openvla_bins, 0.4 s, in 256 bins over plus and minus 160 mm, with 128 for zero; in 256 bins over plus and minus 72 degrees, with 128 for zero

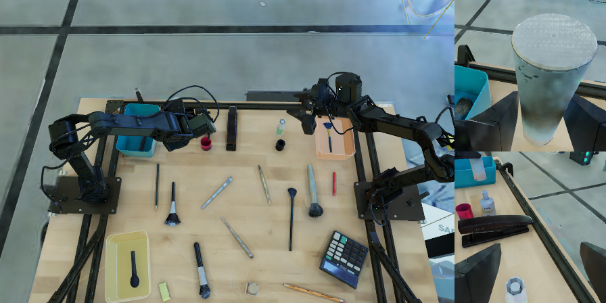R 220 -155 1032, -82 -18 54, 41 -84 35, 62. L -163 -132 1056, -14 -52 84, 99 -15 7, 33. Camera 1046, 0 -41 -91

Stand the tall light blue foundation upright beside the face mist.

128 128 128 128 128 128 201 128 143 162 128 128 128 0
